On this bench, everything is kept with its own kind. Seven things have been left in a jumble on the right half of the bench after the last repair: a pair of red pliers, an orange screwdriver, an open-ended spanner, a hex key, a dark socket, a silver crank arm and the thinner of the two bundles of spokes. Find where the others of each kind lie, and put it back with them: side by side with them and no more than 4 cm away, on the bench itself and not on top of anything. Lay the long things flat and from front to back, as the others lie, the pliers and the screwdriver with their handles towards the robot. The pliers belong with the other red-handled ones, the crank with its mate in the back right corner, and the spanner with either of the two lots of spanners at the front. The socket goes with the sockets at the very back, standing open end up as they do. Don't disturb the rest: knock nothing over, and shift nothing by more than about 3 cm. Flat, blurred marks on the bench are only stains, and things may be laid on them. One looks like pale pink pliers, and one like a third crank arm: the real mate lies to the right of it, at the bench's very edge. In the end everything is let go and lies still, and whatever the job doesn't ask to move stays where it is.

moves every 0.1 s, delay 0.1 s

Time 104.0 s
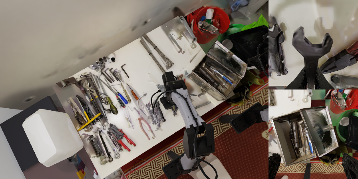C579 R635684327477591535585501553094 L549753278510598481588500547013

L494500501501503500490
L494497502
L494496501
L494496500
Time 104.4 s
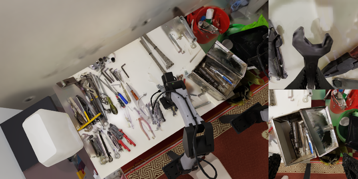C579 R635684327477591535585501553094 L549754278510598481589499546013

L494496500
L496496500
L498496500
L500496501
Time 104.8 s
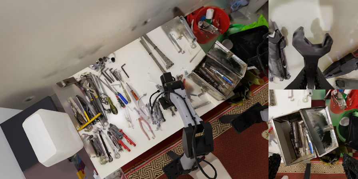C579 R635684327477591535585501553094 L548754278510598481589499545013

L500497501
L500497501
L500497501
L500497501
